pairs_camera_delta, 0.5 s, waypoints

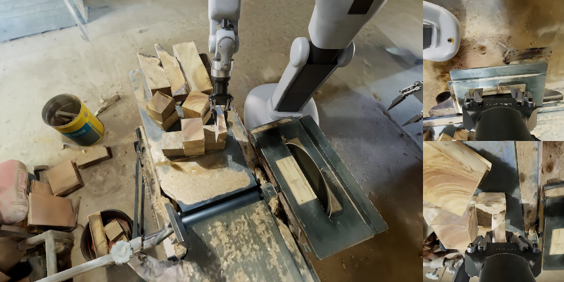R 34 -72 908, -1 85 52, 99 -5 10, 29. L 601 -79 740, -23 56 80, 28 82 -49, 66. Camera 918, 0 -45 -89

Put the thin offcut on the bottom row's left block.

R: position x=-9 y=+6 z=+20 rotation rx=+0.4 ry=+1.4 rz=+3.6 grip=-18 | L: rotation rx=+0.0 ry=+0.0 rz=+0.0 grip=-1
